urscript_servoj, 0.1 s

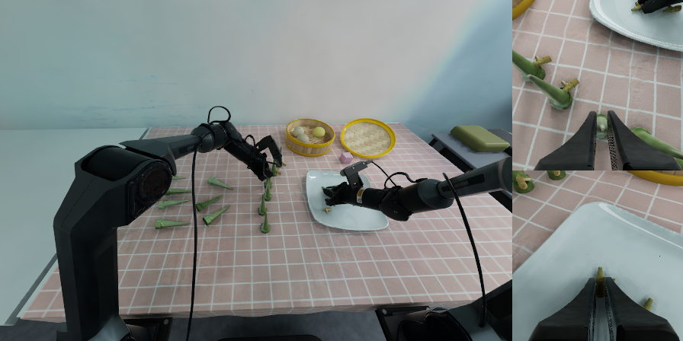R joints 1 104 -32 -38 -31 19, 373 -221 20, 68 33 -66, 43 -90 -1, 7. L joints -24 124 -96 -43 50 81, 419 -11 74, 9 -60 -80, -99 -17 1, 9. Camera 10 49 515, 69 -3 -72, -4 -100 0
servoj([0.0111, 1.8071, -0.5505, -0.6718, -0.5432, 0.3371]) # right
rq_move(236) # right
servoj([-0.4185, 2.1583, -1.6669, -0.7573, 0.8662, 1.4087]) # left
rq_move(231) # left

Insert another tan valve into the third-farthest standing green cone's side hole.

servoj([0.0074, 1.7423, -0.5556, -0.8037, -0.5632, 0.4141]) # right
rq_move(255) # right
rq_move(255) # left
